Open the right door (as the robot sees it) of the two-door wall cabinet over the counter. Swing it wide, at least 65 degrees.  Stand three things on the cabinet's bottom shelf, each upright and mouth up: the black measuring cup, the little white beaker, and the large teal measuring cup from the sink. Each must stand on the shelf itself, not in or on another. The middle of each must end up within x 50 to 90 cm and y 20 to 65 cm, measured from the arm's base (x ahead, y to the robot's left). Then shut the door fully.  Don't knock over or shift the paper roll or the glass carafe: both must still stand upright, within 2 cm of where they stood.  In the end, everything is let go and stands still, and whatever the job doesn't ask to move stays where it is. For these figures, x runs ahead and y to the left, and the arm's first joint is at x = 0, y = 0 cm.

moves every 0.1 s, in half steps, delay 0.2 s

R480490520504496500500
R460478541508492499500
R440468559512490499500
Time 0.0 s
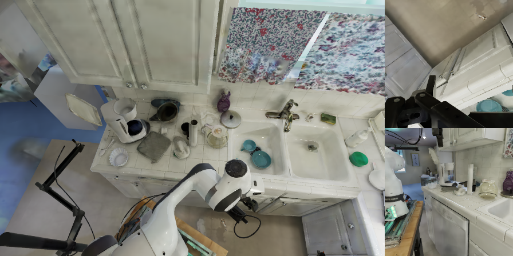C559 R557743299525597491431524569088e443684235

R446470547510492499500
R440468545512492499500
R434466546512492499500
R425464553514490501500
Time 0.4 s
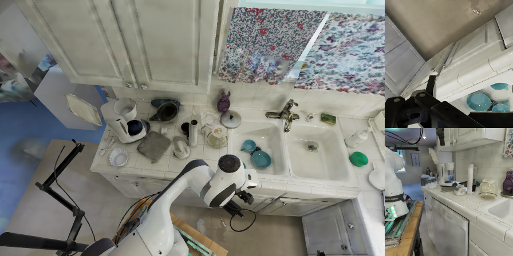C559 R552740307526596496428522566088e442686233

R438472541510494501500
R436470540512494501500
R434468546512492501500
R425464553514490501500
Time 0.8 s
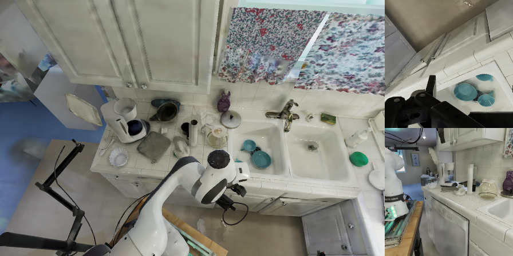C559 R544735314527596503425519563088e440688229

R440472541510494501500
R438468541510494501500
R436466544512492501500
R427460554514490501500
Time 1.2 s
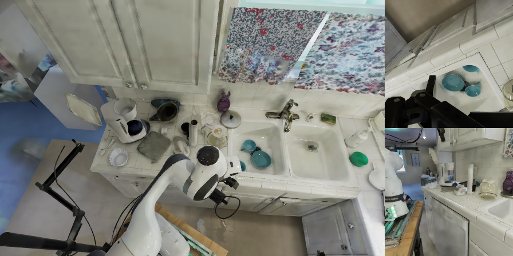C559 R536732322528596509422517560088e440690227

R442466541510492501500
R440464543510492501500
R438464547512492501500
R429460556514490503500
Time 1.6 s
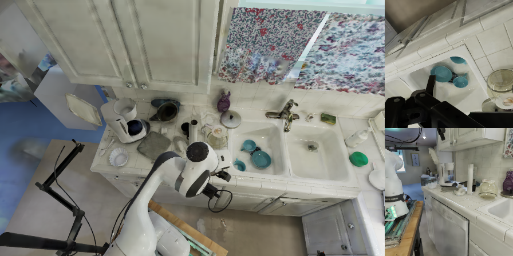C559 R528728329528595516419514557088e440691224

R444466541510494501500
R442464545512492501500
R439462549512492501500
R431458558514490501500
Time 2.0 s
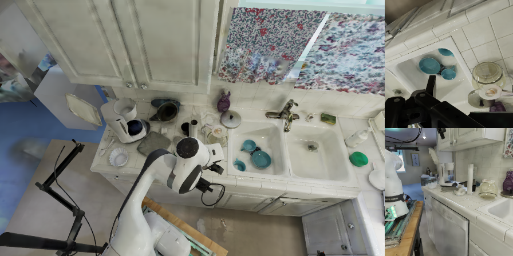C559 R520724336527594521416512554088e440692223

R446466545512492501500
R445464549514492499500
R441462555516492499500
R432458562518490500500
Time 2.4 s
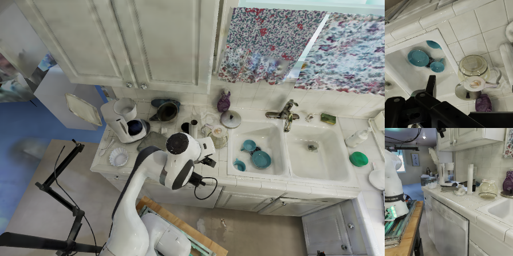C559 R511720342526593527414509550088e441692222

R424456565518488500468
R422456565518488500468
R422456565518488500470
R446466547514492499481
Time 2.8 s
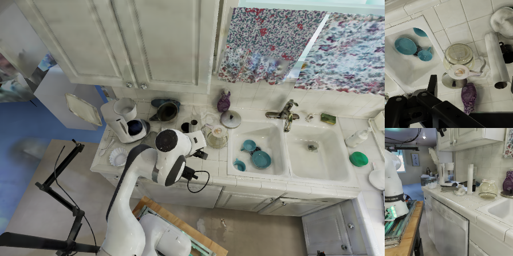C559 R501715351525590535411507545075e442692221

R445466549514492499491
R439464555516490501500
R428460562518488502500
R443468549514492501500
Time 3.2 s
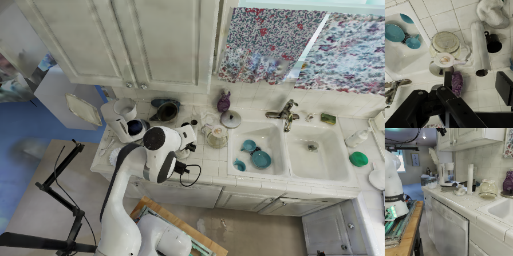C559 R493711357524587542409506541055e443692221

R441468551516492501500
R437464557516490501500
R426460564518488500500
R418458565520486500500
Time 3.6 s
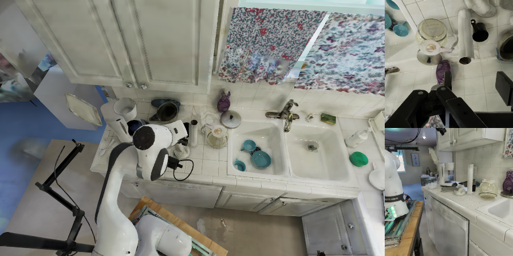C559 R485707363523584550407504537055e444692220

R416458567520486500500
R416460567520486500500
R439470549516490501500
R439470551516490501500
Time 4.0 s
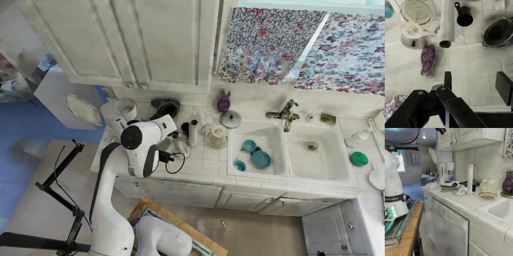C559 R473702372521578559405503530055e444692221

R437466555518490502500
R424462563520488502500
R417462569520486502500
R417464571520486500500
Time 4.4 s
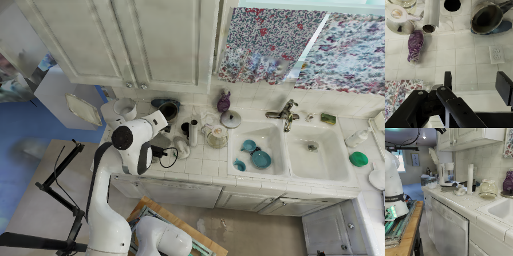C559 R463698380518572567403502525055e445690223

R426468568520486502500
R432470568520486502500
R438472567518486502500
R449476558514488501500
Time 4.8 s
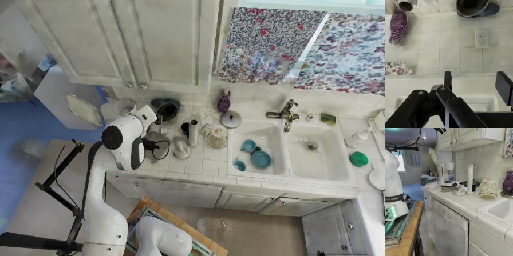C559 R454694387516565574402502519055e445688225

R455478554512490503500
R461480549512492503500
R466482545512494503500
R473484538510494503500
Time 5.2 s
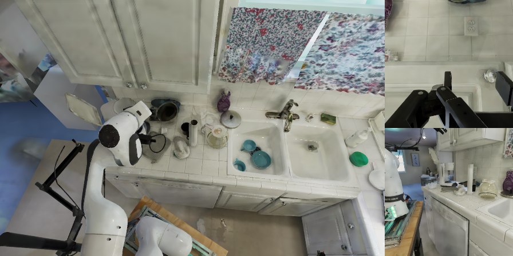C559 R448693394512560579401501514055e446686229

R479484532508496503500
R483484531508496501500
R483484529506496501500
R485486529506496501500
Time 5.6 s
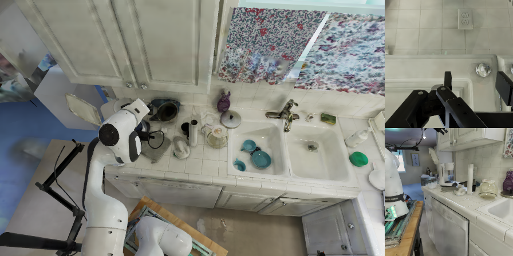C559 R445692399510557581401501512055e446685232

R485486529506498501500
R488486527506498501500
R492486521
R496486518
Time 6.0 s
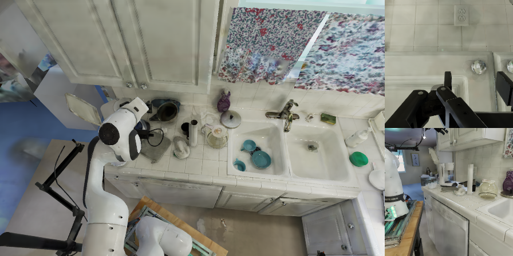C559 R444692401508556582401500510055e447684233

R499486514
R499486512
R499486512
R499486512
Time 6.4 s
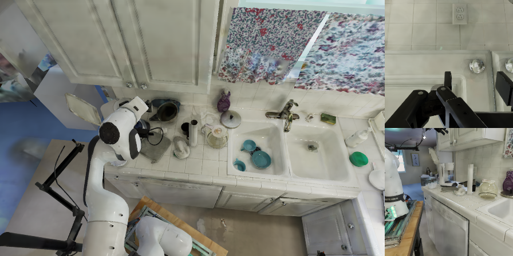C559 R443692401508556582400500510055e447683234

R499488510
R499494508
R498496504
hold
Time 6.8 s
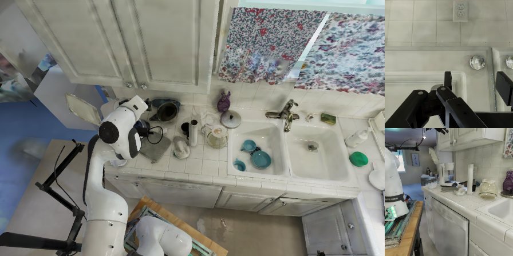C559 R443690403509555583400500510055e446683235

hold
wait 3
R494510526494500501500
R487516553486500501500
R487518559484500501500
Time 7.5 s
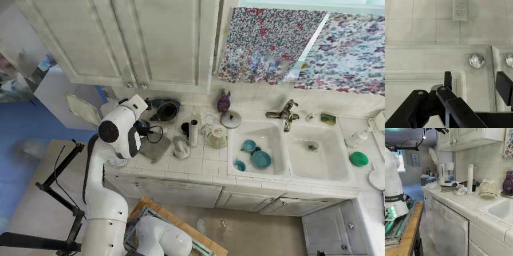C559 R443690403508555583401500510055e446682237

R485520575480500502500
R485520583476500502500
R488516571478500500500
R487518577478500500500
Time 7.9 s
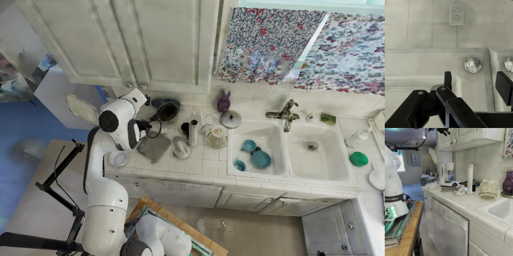C559 R440693412507561579400499510055e447679246

R487520581478500500500
R490516561482500498500
R495522556486500499500
R501528550488500497500
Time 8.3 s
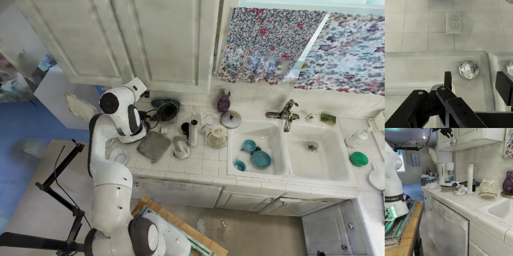C559 R437697423506567574400499510055e450676259

R504536547492502497500
R504542545492502497500
R505538537494500495500
R505532533
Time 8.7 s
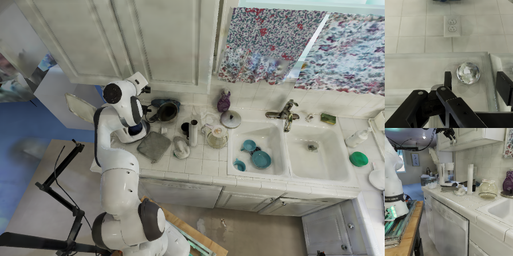C559 R438701431506570571401498510055e455675269

R502518522
R501508514
R499500506502500496460
R500498502502500496460
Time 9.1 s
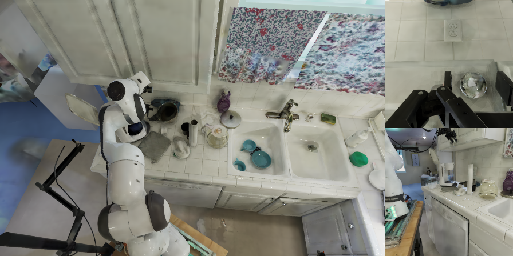C559 R438705434505571570400498510055e457675273

R502500500501500494460
R502502500501500494460
R500502500500500496467
R498502500500500496468
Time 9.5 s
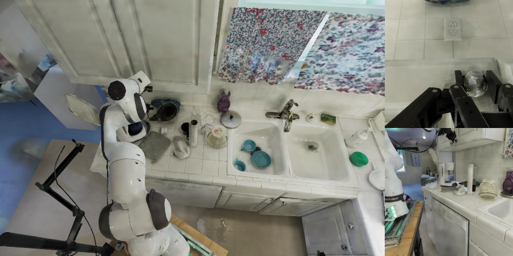C559 R438705435506571570401498510032e458675274

R498502500500500496467
hold
hold
hold
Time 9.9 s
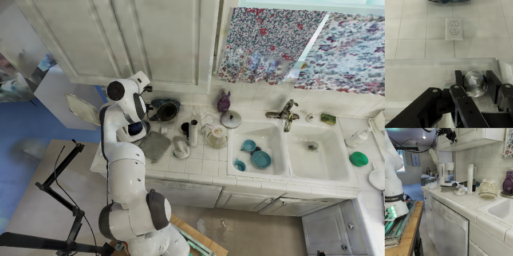C559 R438705435507571571401499510032e458675274

hold
R498502474498490498490
R497502449498482500490
R499502420498472500490
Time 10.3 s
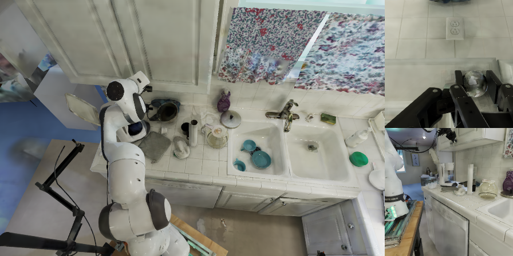C559 R438705434506571570400499509032e457675271

R501502398500468498490
R504502394502468498490
R510502386504468498490
R515502383504466498490
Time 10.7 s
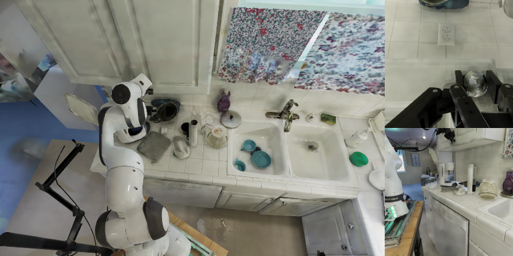C559 R438705426497572569400499497032e456675264

R517502383504466498490
R523502380504466498490
R529502378502464500490
R533502378502464500490
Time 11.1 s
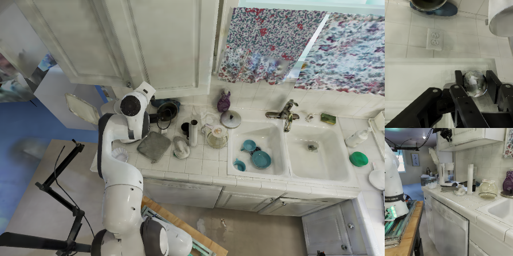C559 R440705413487571569402500481032e457676251

R539502379502464500490
R545502380502464502490
R547502384502464502490
R552502386502464502490
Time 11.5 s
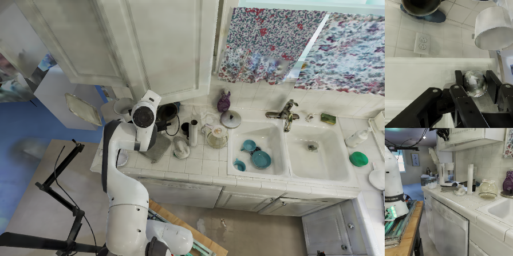C559 R444705399476572565406501465032e461678239

R558502391502464504490
R558500395504464504490
R563500399503464506490
R567500404503464506490
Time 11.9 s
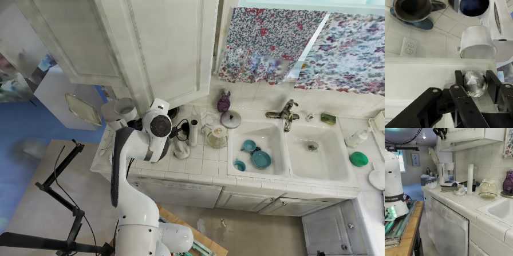C559 R451705385466573559414502449032e466682229

R566500410503466508490
R570500416503466508490
R571500420503466508490
R571500426503468508490
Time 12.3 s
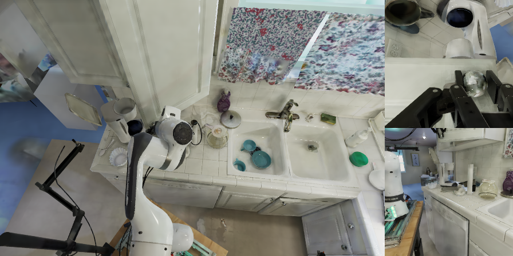C559 R460705373456573552424502435032e472685223

R577500429501468506490
R578500433501466506490
R578500437499466506490
R582500441499466506490
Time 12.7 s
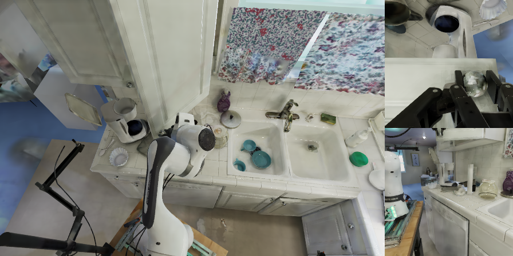C559 R472705361446572544437501422032e477687220

R583500445500464504490
R581500449500464504490
R585500453498462504490
R588500458498462504490
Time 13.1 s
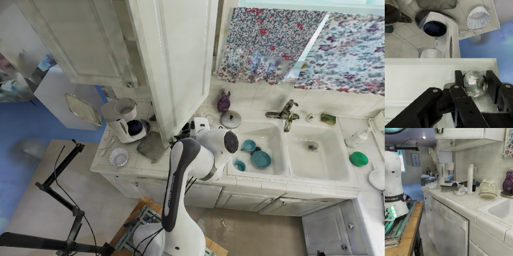C559 R483705355441571537448502414032e483687221

R586500462498462504490
R581500467498464504490
R571500472498468504490
R560500479498472504490
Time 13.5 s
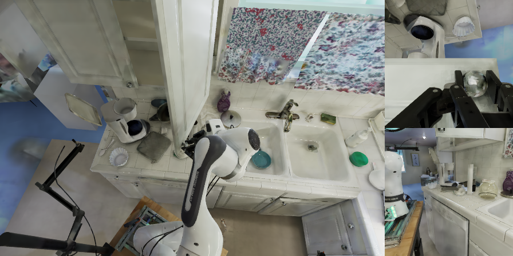C559 R496705349436571527463502407032e489685227

R548500482498476504490
R539500485498478504490
R533500489498482504490
R527500490498484504490
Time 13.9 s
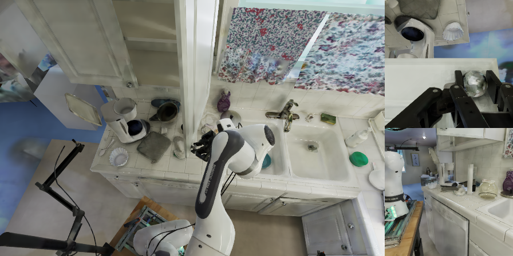C559 R504705347433571521472502404032e493684232

R523500492498484504490
R521500492498486504490
R519500492498486504490
R517500491498486504490
